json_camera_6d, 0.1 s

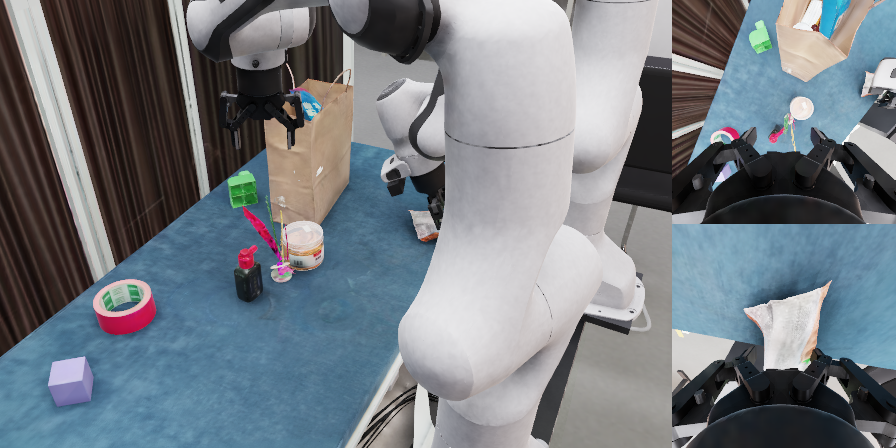R 247 2 1293, 44 79 44, 18 -55 81, 82. L -130 -143 1086, -1 81 59, 100 -1 3, 85. Camera 764, -2 -82 -57
{"right": {"position": [0.247, 0.002, 1.293], "rotation": [-0.882, 0.274, 0.384, 0.182, -0.553, 0.813], "gripper": 0.082}, "left": {"position": [-0.130, -0.143, 1.086], "rotation": [-0.034, -0.586, 0.810, 0.999, -0.012, 0.033], "gripper": 0.085}}

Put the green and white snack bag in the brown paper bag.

{"right": {"position": [0.247, 0.005, 1.297], "rotation": [-0.882, 0.264, 0.389, 0.188, -0.560, 0.807], "gripper": 0.066}, "left": {"position": [-0.128, -0.106, 1.061], "rotation": [-0.276, -0.550, 0.788, 0.961, -0.167, 0.220], "gripper": 0.085}}
